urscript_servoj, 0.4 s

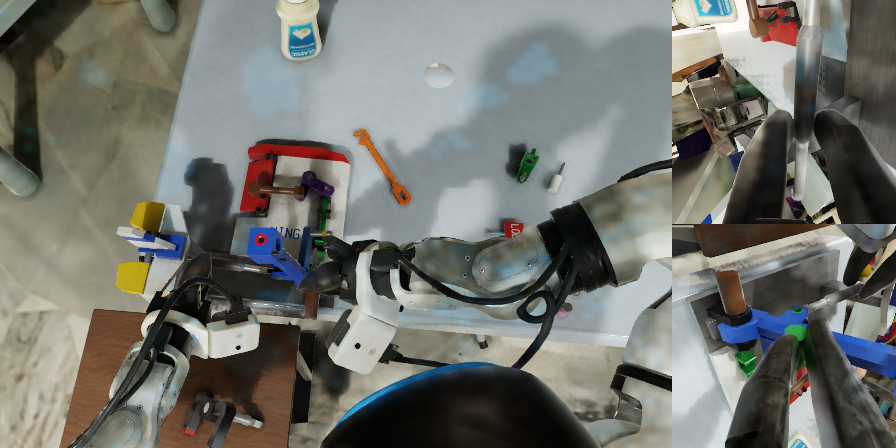R joints -108 -64 103 -41 8 27 18, 253 5 112, 36 57 -74, 40 63 67, 11. L joints -41 74 -57 -24 25 22 -5, 324 128 69, 78 -38 -49, -39 31 -87, 11. Camera 111 33 661, 33 -11 -94, -32 -95 0
servoj([-1.8762, -1.1149, 1.7926, -0.7192, 0.1454, 0.4773, 0.3229]) # right
rq_move(218) # right
servoj([-0.7080, 1.2987, -1.0021, -0.4250, 0.4338, 0.3818, -0.0845]) # left
rq_move(219) # left

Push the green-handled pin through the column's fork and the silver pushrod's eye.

rq_move(255) # right
servoj([-0.6985, 1.3196, -0.9701, -0.4087, 0.3572, 0.3249, -0.0615]) # left
rq_move(255) # left
